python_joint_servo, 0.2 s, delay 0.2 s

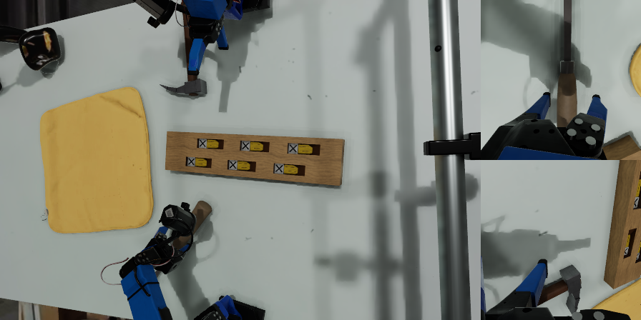R joints 17 -98 76 86 11, 24 -206 92, 9 42 -90, 6 90 43, 114. L joints -49 -3 22 70 14, 128 175 45, 0 -1 -100, 80 -60 0, 53. Camera -273 -21 699, 38 2 -93, -92 -3 -38
right.servo_j([0.293, -1.710, 1.333, 1.500, 0.189])
right.gripper.move(0.114)
left.servo_j([-0.861, -0.050, 0.392, 1.222, 0.245])
left.gripper.move(0.053)

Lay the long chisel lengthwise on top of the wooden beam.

left.servo_j([-0.862, 0.000, 0.464, 1.094, 0.239])
left.gripper.move(0.052)
